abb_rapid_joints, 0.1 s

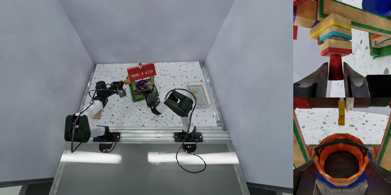R joints 53 113 44 75 36 -5, 368 18 145, 95 28 10, 28 -96 0, 61. L joints -5 69 34 17 41 77, 363 186 194, 66 -72 -22, -45 -14 -88, 18. Camera -208 -47 932, 51 5 -86, 1 -100 -5
T_ROB_R: MoveAbsJ [53.4,112.5,44.4,74.9,36.2,-4.9], vmax, fine, tool0;
T_ROB_R: g_MoveTo 60.6;
T_ROB_L: MoveAbsJ [-5.2,69.4,33.6,17.2,40.9,77.1], vmax, fine, tool0;
T_ROB_L: g_MoveTo 17.7;

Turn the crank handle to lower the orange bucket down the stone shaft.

T_ROB_R: MoveAbsJ [51.4,116.3,49.9,72.1,34.1,-4.9], vmax, fine, tool0;
T_ROB_R: g_MoveTo 20.2;
T_ROB_L: MoveAbsJ [-5.2,69.4,33.6,16.5,41.0,77.1], vmax, fine, tool0;
T_ROB_L: g_MoveTo 11.3;
